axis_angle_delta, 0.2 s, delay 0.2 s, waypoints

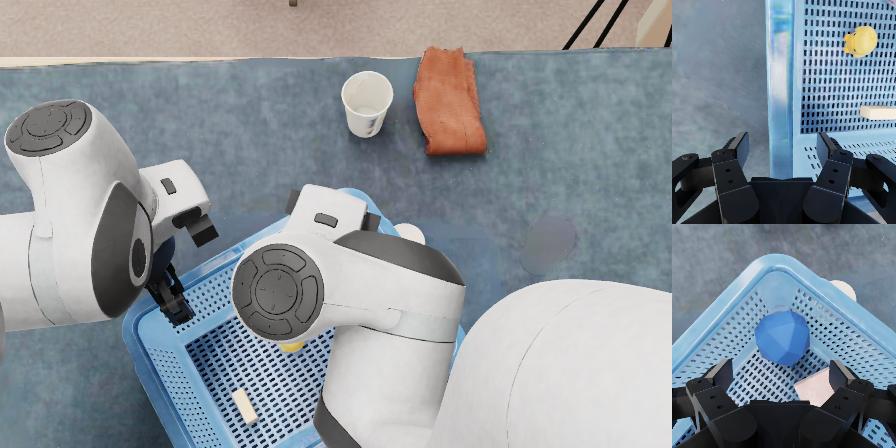R 306 56 119, 33 -7 -94, -19 -98 0, 85. L 263 245 96, -14 -11 -98, -76 -62 18, 60. Camera 81 20 891, 35 5 -94, 13 -99 0

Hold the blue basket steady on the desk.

right position: 0.3 -0.2 -1.0; rotation: 0.33 -0.08 -0.94 0.8
left position: 0.0 0.0 0.1; rotation: 0.39 0.19 -0.90 0.1; gripper: 2.0
